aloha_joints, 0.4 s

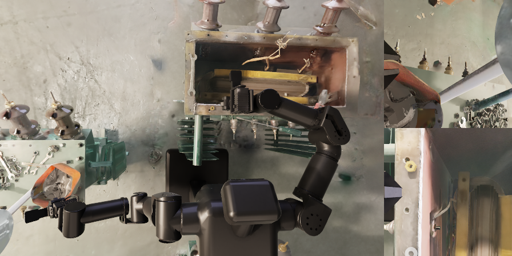R joints -87 -31 92 -100 -175 20 -85, 409 -34 273, -1 2 -100, 0 -100 -2, 0. L joints 8 20 94 -100 21 76 28, -88 813 158, -27 67 -70, 96 21 -17, 12. Camera 293 211 1209, 1 -9 -100, 0 -100 9
[0.141, 0.354, 1.640, -1.753, 0.363, 1.334, 0.483, 0.11, -1.523, -0.545, 1.600, -1.752, -3.052, 0.354, -1.488, 0.00]

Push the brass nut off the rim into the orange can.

[0.083, 0.181, 1.491, -2.079, 0.393, 1.462, 0.546, 0.00, -1.551, -0.543, 1.628, -1.753, -3.056, 0.351, -1.475, 0.00]
